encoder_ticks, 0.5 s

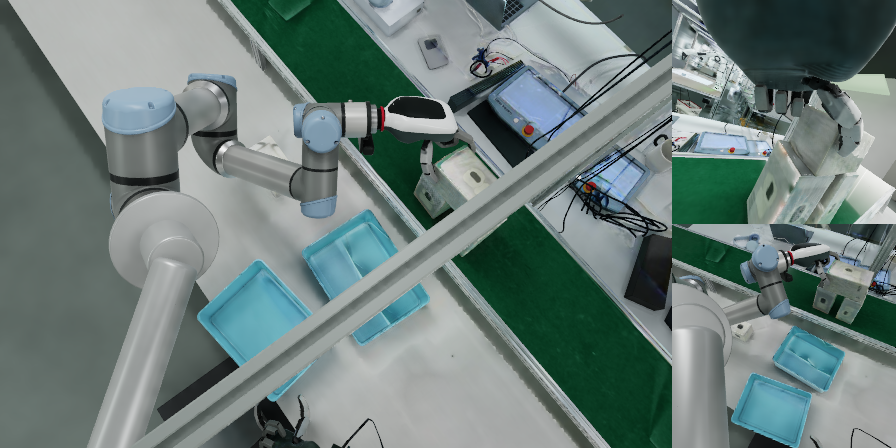R joints -3 -84 119 -184 -117 91, -25 -11 135, 31 95 3, -95 30 7, 96, tips 39 54 200, 47 167 207, 32 113 125, 3 132 142, -23 143 118. L joints -55 -121 -131 49 87 72, 611 260 401, 9 -83 -55, 99 11 -1, 88, tips -28 64 201, -35 167 209, -19 114 125, -3 124 104, 16 127 84. Camera 152 3 1516, 14 23 -96, 86 -51 0
2011,1098,3403,-43,713,3087,96,39,54,200,47,167,207,32,113,125,3,132,142,-23,143,118,1424,667,556,2601,3034,2872,88,-28,64,201,-35,167,209,-19,114,125,-3,124,104,16,127,84

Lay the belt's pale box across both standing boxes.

2011,1098,3403,-43,713,3087,96,39,54,200,47,167,207,32,113,125,3,132,142,-23,143,118,1418,658,560,2610,3043,2869,96,-28,64,201,-35,166,209,-19,114,125,-3,124,104,16,127,84
